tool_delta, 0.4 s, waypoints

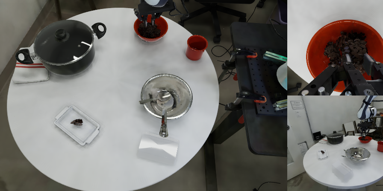R 31 721 746, 3 100 1, -98 3 -19, 25. Camera 814, 1 89 46, 100 -1 0

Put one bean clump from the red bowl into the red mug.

R510540438497500433475
